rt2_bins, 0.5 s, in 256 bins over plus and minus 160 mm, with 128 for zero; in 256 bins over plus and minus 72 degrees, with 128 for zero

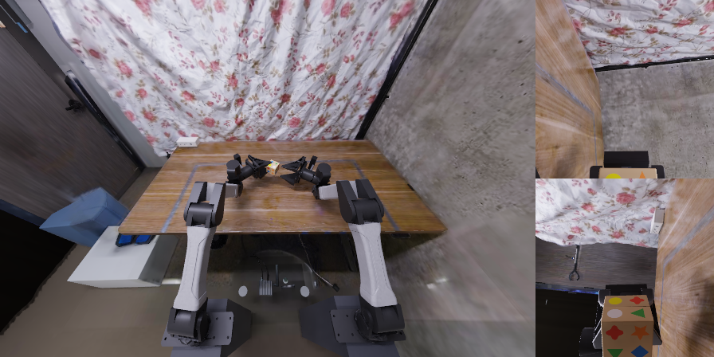R 550 -42 124, 50 86 9, 11 4 -99, 74. L 590 25 126, 61 -79 5, -12 -3 99, 46. Camera 11 36 644, 69 0 -72, -2 -100 -1

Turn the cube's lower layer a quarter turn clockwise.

0 139 146 130 128 128 129 2 128 128 128 128 128 128 152
